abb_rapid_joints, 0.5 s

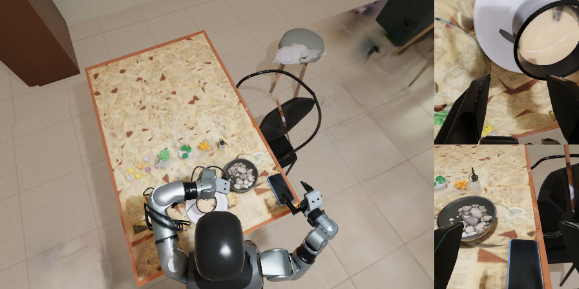R joints -9 -21 -57 -34 5 54 80, 243 -268 199, 86 42 -29, 42 -91 -7, 82. L joints -113 36 -93 -8 -31 73 -66, 264 66 132, -2 13 -99, -99 15 4, 50. Camera 17 18 1082, 43 -1 -90, -3 -100 0
T_ROB_R: MoveAbsJ [-8.7,-20.8,-57.2,-34.5,5.4,53.8,80.3], vmax, fine, tool0;
T_ROB_R: g_MoveTo 81.7;
T_ROB_L: MoveAbsJ [-112.8,35.5,-93.4,-8.3,-31.2,72.7,-66.2], vmax, fine, tool0;
T_ROB_L: g_MoveTo 50.4;

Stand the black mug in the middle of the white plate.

T_ROB_R: g_MoveTo 81.8;
T_ROB_L: MoveAbsJ [-115.7,43.9,-93.0,-14.9,-33.5,75.7,-68.1], vmax, fine, tool0;
T_ROB_L: g_MoveTo 60.1;
